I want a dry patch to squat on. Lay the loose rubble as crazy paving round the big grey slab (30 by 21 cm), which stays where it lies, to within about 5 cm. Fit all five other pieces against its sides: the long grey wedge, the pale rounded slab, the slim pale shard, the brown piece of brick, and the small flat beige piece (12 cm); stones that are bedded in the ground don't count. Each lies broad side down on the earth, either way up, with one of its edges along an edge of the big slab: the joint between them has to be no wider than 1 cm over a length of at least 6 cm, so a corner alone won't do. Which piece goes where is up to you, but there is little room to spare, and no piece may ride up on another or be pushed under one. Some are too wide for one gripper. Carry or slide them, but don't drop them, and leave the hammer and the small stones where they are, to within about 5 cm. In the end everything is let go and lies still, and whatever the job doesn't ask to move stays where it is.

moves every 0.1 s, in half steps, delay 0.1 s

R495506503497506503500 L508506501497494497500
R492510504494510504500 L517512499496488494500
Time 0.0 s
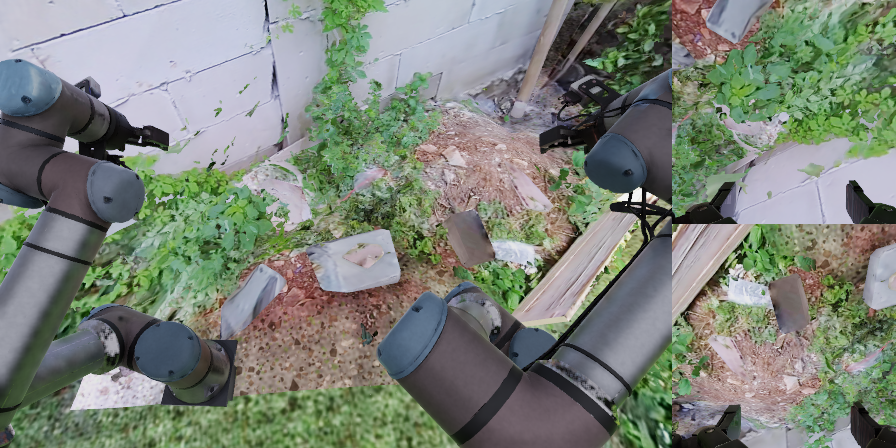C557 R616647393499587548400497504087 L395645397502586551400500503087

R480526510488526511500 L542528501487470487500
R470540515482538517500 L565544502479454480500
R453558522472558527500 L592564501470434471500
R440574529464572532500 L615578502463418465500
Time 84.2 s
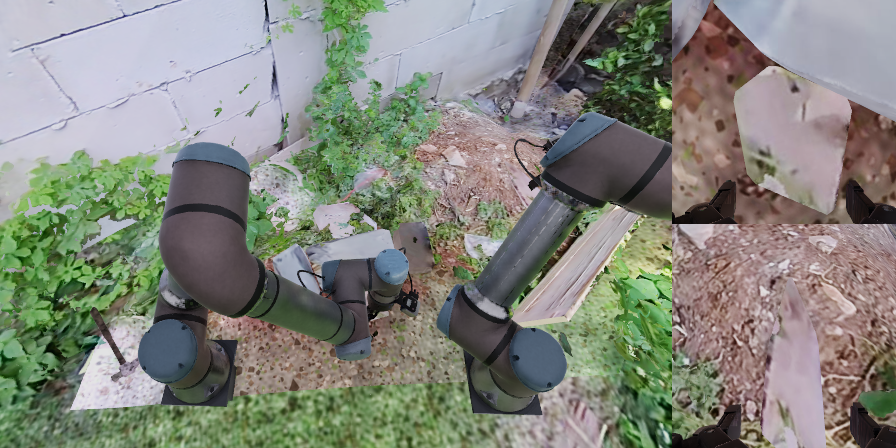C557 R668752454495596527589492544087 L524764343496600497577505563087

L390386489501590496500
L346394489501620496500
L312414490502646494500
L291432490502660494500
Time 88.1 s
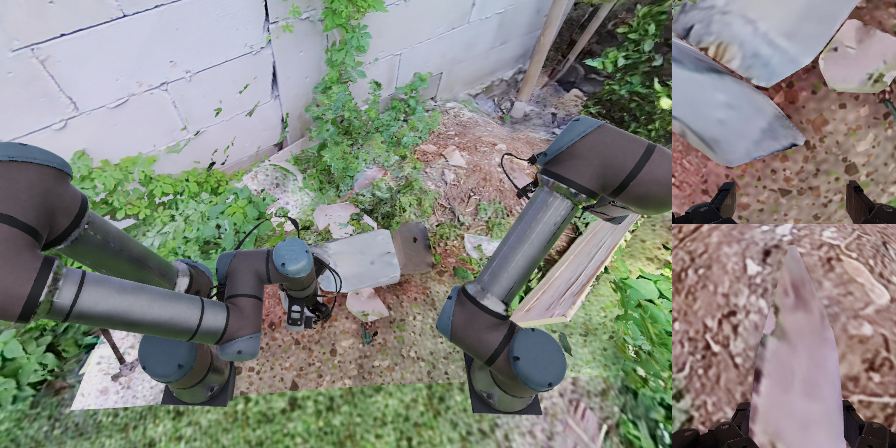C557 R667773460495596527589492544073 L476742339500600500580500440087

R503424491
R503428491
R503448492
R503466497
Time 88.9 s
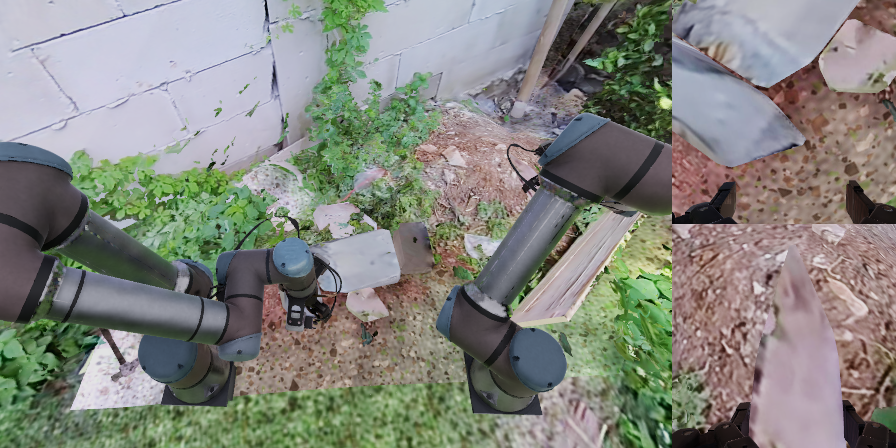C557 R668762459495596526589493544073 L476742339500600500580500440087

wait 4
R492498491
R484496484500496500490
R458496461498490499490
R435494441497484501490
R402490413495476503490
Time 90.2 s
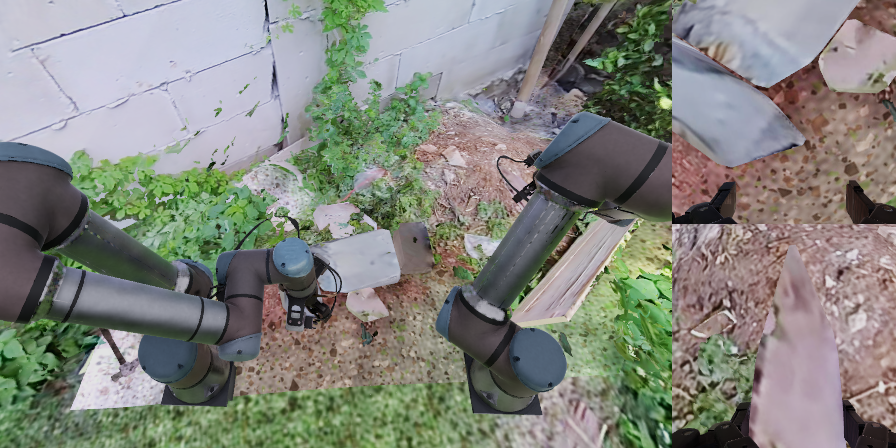C557 R655759447491597524584494554073 L476742339500600500580500440087

R336476353491460503490
R335476350491458503490
R335476349491458503490
R335478349489458503490
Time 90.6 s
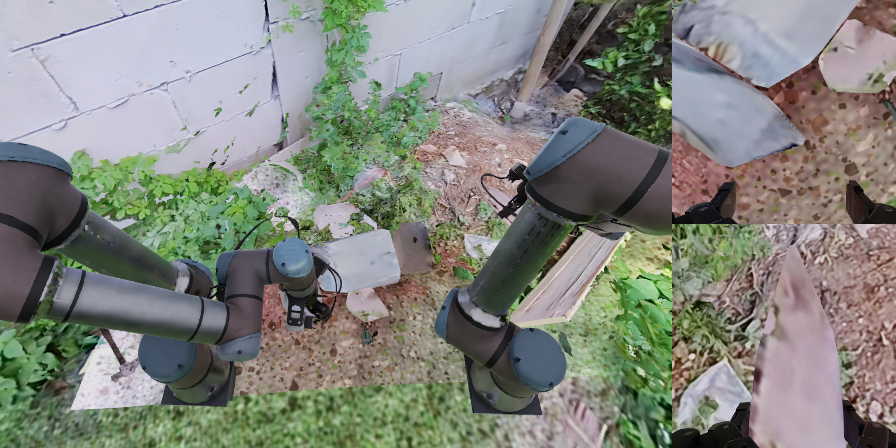C557 R636756430487597518574497568073 L476742339500600500580500440087

R335478349489458501490
R337480349489458501490
R338482347489458501490
R338486347489458501490
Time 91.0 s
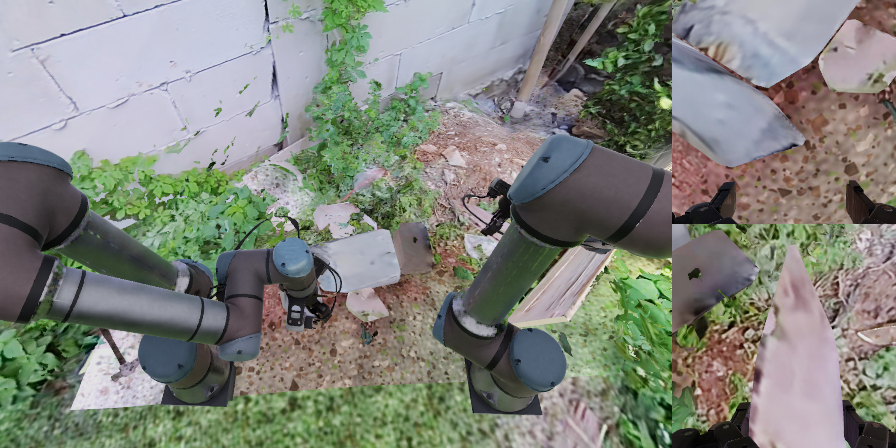C557 R613753410483598511559501581073 L476742339500600500580500440087

R338488347489458501490
R338494347490458499490
R338498347490458499490
R338508345490458499490
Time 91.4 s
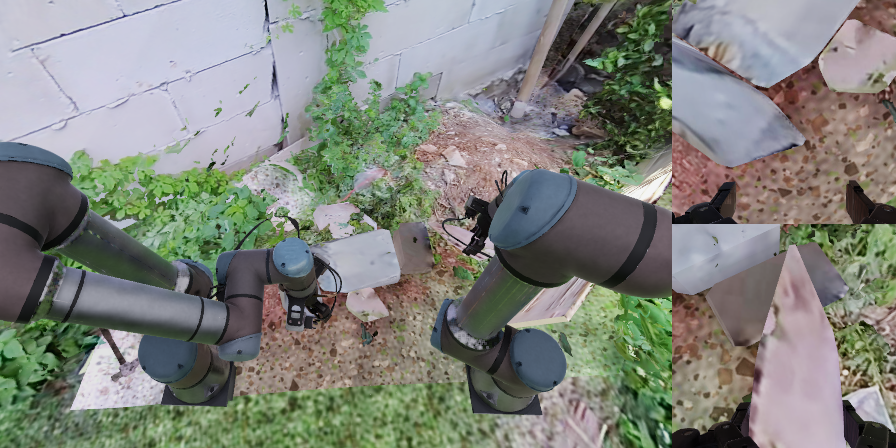C557 R594751392482598503544505590073 L476742339500600500580500440087

R338518345490458499490
R343538349491460497490
R349556353491462497490
R376578379491468497490
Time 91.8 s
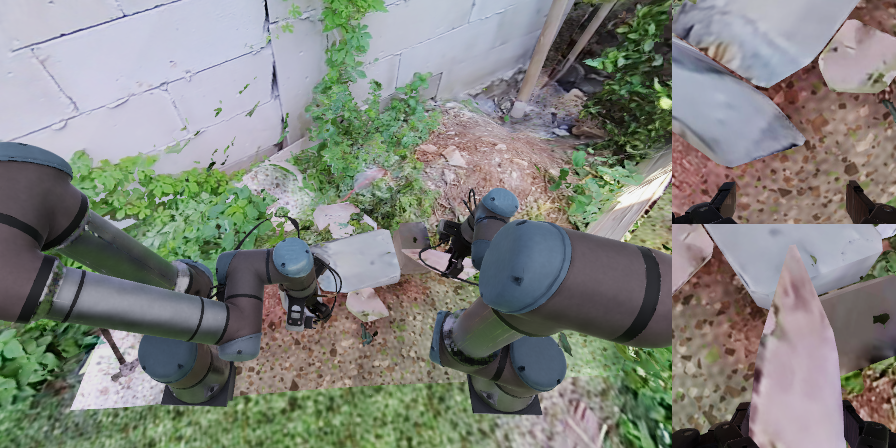C557 R574753374482598496528508596073 L476742339500600500580500440087

R400594402492474497490
R434590432494482498490
R458580455496488499490
R476556471498494499490
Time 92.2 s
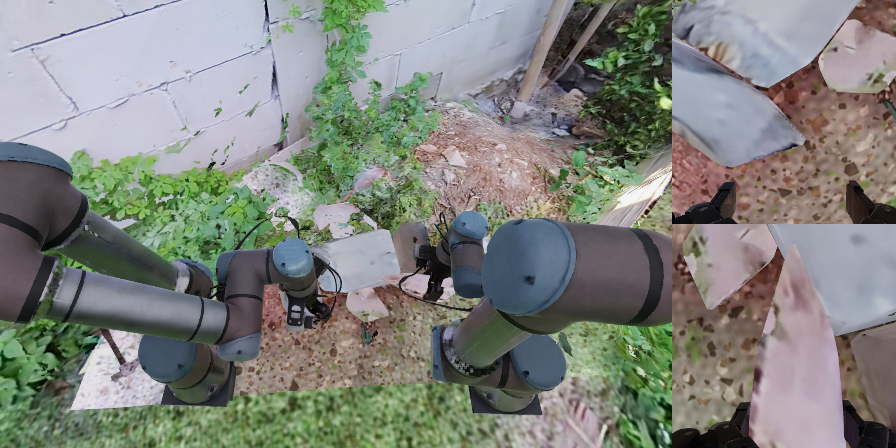C557 R561762362484598492516511598073 L476742339500600500580500440087

R487536483
R493520489
R497510495
R499506496
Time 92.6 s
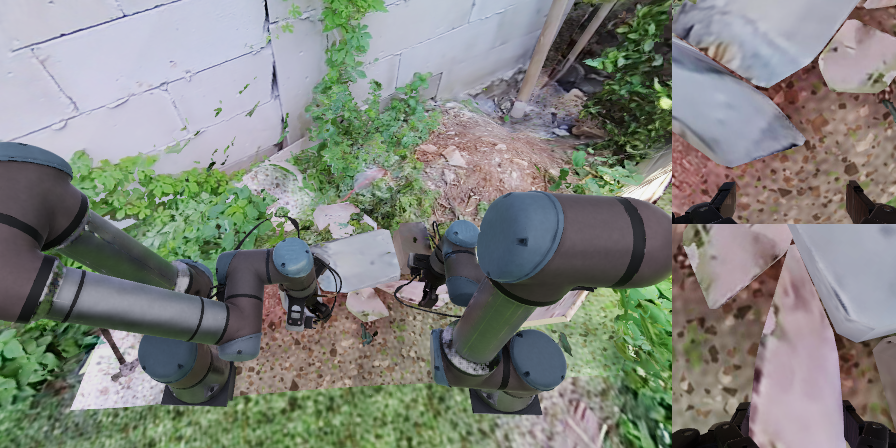C557 R559767360485598491515511598073 L476742339500600500580500440087

R499504496
R499502496
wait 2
R499506504
R496510511
R496524511
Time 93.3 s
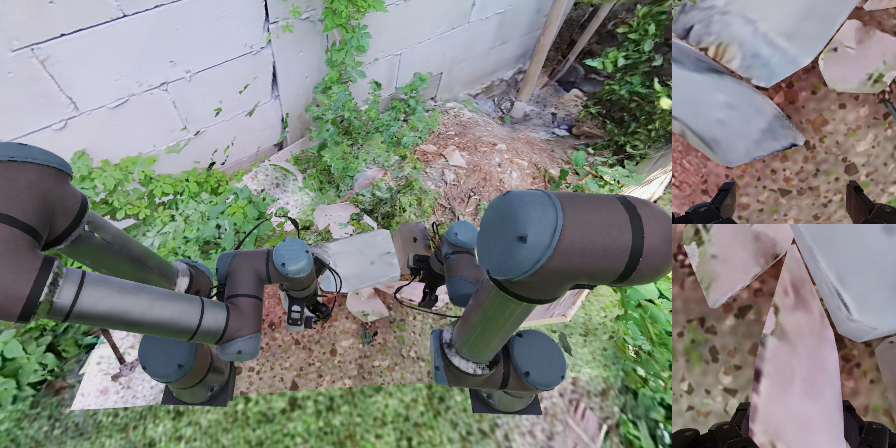C557 R559768359485598491515511598073 L476742339500600500580500440087

R498534514
R497536508
R498532506
R499526502
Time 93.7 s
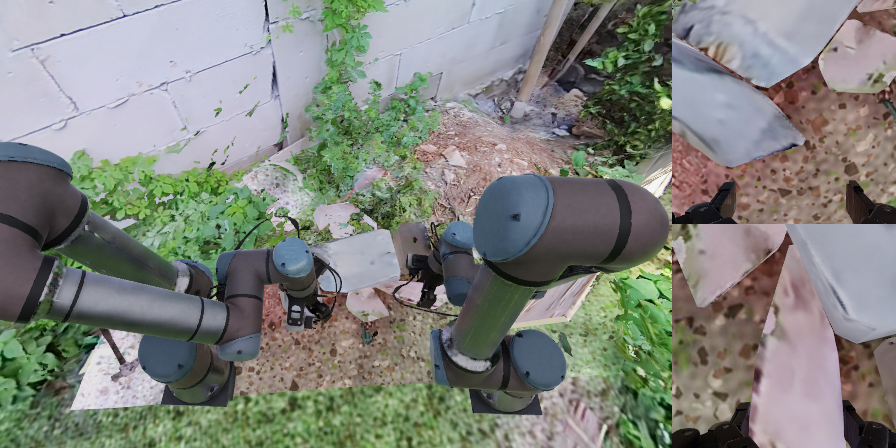C557 R559771361485598491515512598073 L476742339500600500580500440087

R499520502
R500518500
R500516500
R501514498
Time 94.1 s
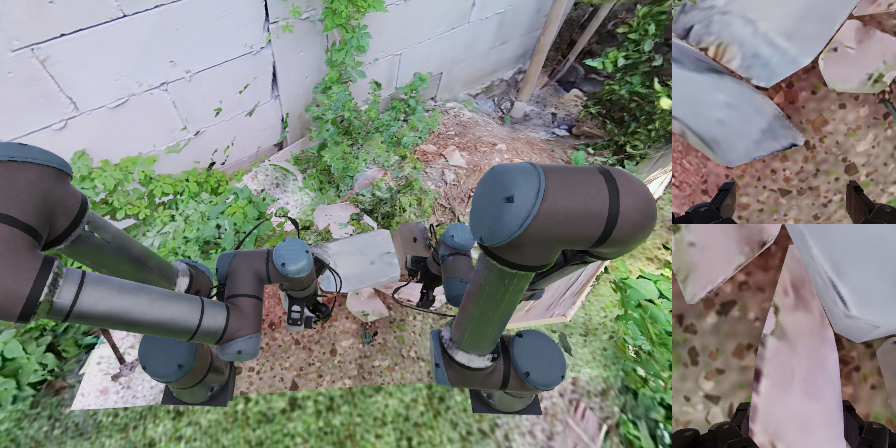C557 R559774361485598491515511598073 L476742339500600500580500440087

R499514497
R500500500
hold
hold
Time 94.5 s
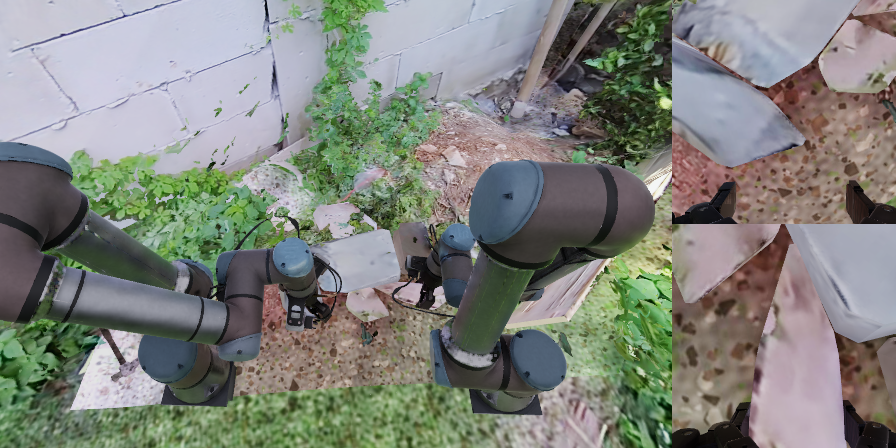C557 R558774361485598491515511598073 L476742339500600500580500440087

hold
hold
hold
hold
hold
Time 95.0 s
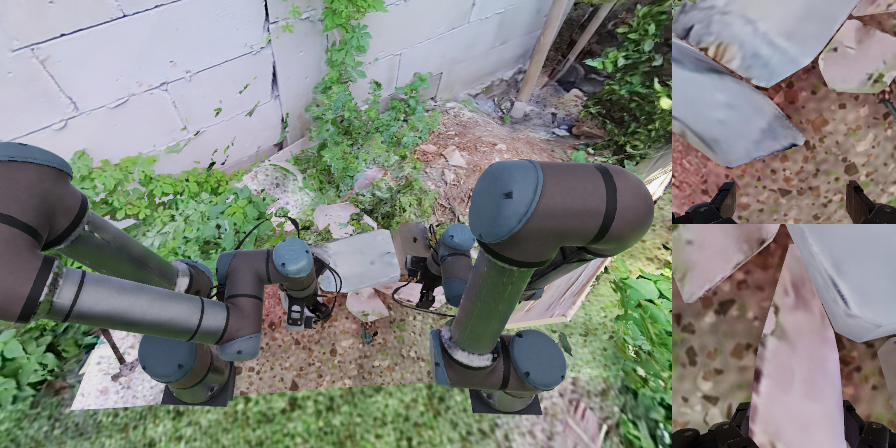C557 R558774361485598491515512598073 L476742339500600500580500440087

hold
R500500500500500500514 L501494504
R500500500500500500514 L501488509501502498500
R500498500500500500514 L504470525501504496500
R500498500500500500514 L508456539500506494500
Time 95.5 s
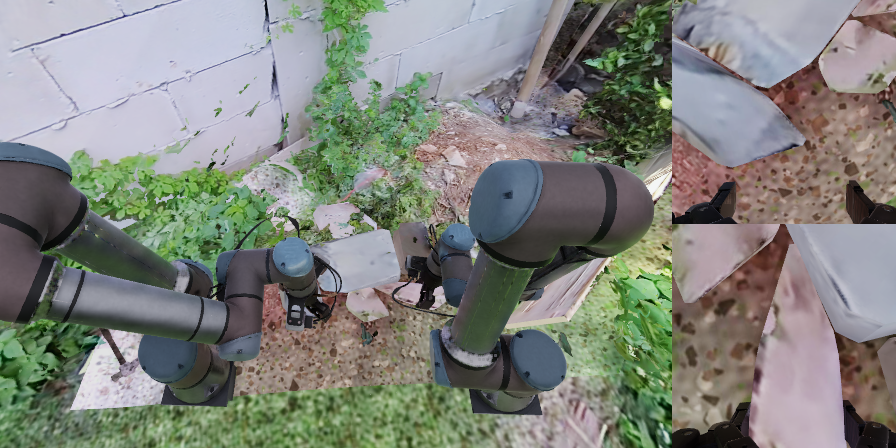C557 R558774361485598491515512598073 L476742340501600500580500439087

R500498500500500500514 L512434561501508490500
L516416579502510486500
R502486501 L517400594503512484500
R504474501 L519390607504514482500
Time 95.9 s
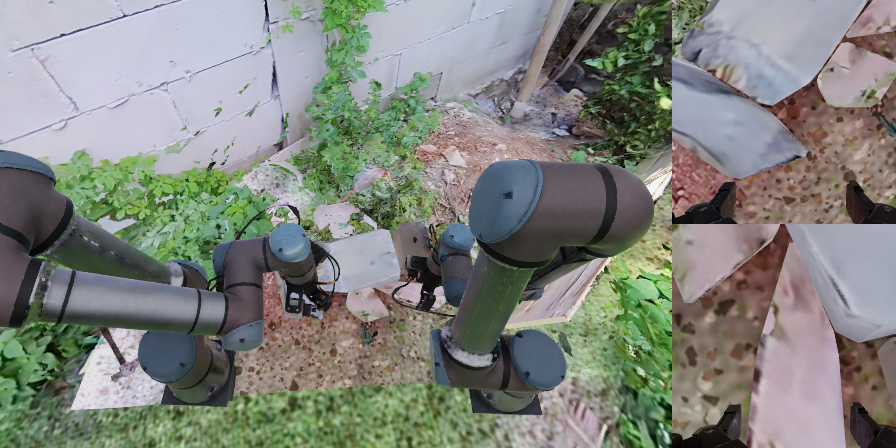C557 R558774361485598491515512598087 L477735346504600501578497437087

R504440506 L521384614502516480500
R505408510 L521382621503516478500
R504368525504500501500 L521386621503516478500
R505338537 L521390623503516478500
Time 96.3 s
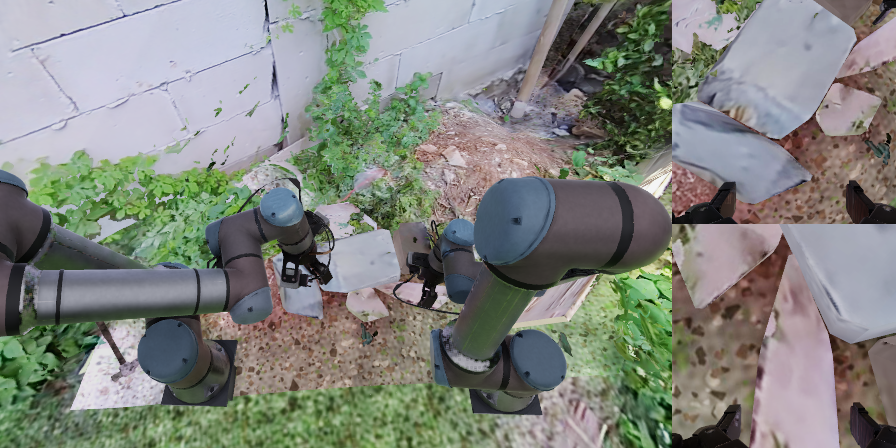C557 R559768362484598491515512598087 L480721359513599501573492432087

R505320554505500504500 L519404609502514482500
R505308567506500506500 L516416598501512484500
R505306580506500508500 L513438576502510488500
R506306590508500509500 L508454558501506490500
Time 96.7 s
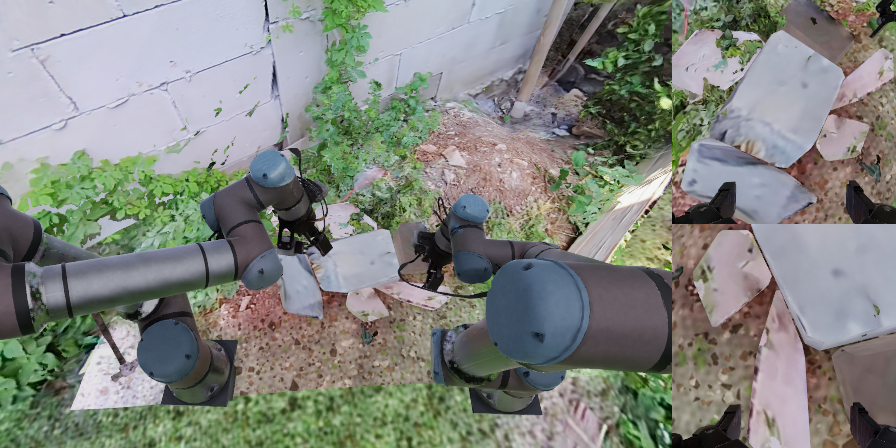C557 R559751367484598492515510598087 L482711371520598501568487428087

R505310599508502509500 L506470538500504494500
R505312605508502509500 L503482522
R506330603508502509500 L502490513
R505344599508500509500 L500496506
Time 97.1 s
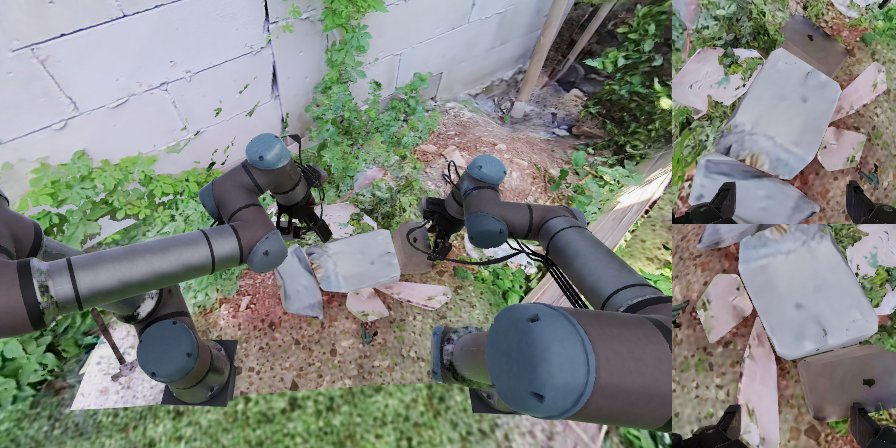C557 R560725380479598496515508599087 L483705378524597501566484426087

R505378580506500506500
R504408565504500506500
R503442541
R502466526
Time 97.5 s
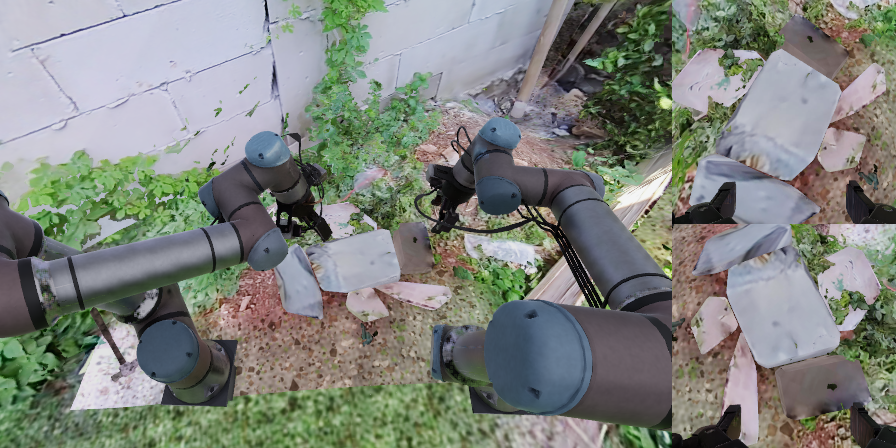C557 R561709390477597498515505599087 L483705378524597501566484426087

R502484513
R502494507
R501498504
hold
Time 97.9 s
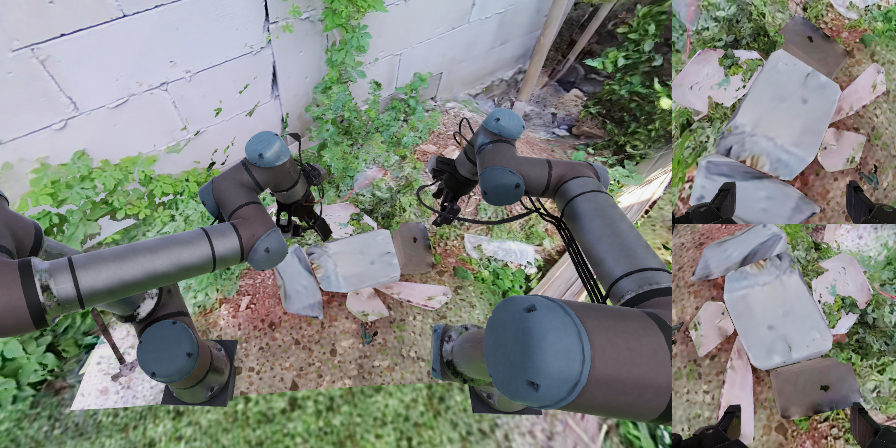C557 R561706393476597499515505599087 L483705378524597500566484426087

hold
hold
hold
hold
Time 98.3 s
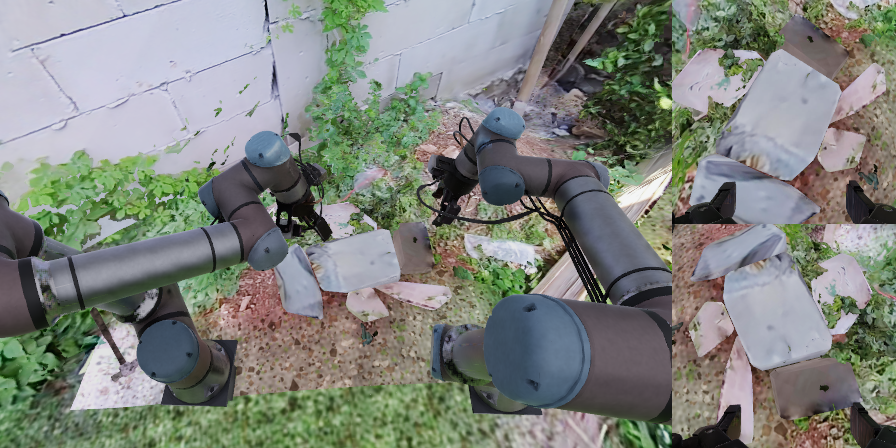C557 R561706393476597499515505599087 L483705379524597500566484426087

hold
hold
hold
hold
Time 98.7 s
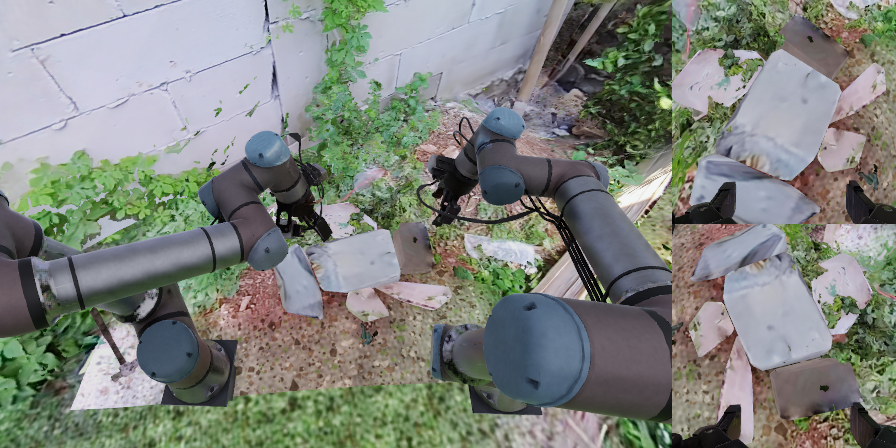C557 R561706393476597499515505599087 L483705379524597500566484426087

hold
hold
hold
hold
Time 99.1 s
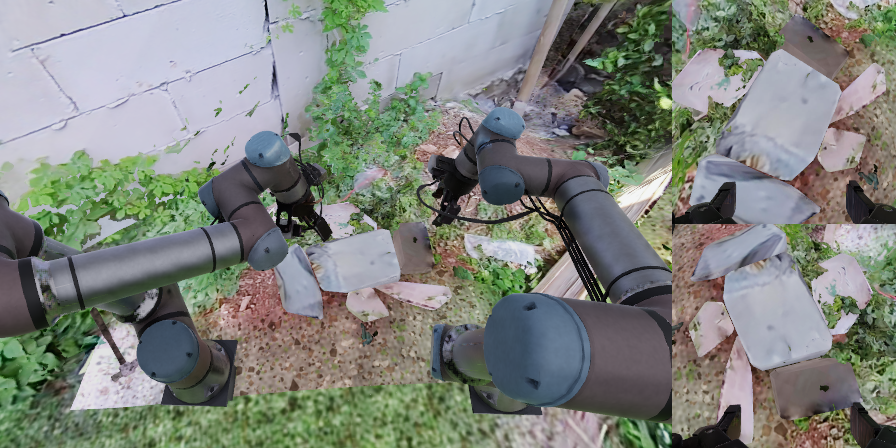C557 R561706393476597499515505599087 L483705379524597500566484426087

done
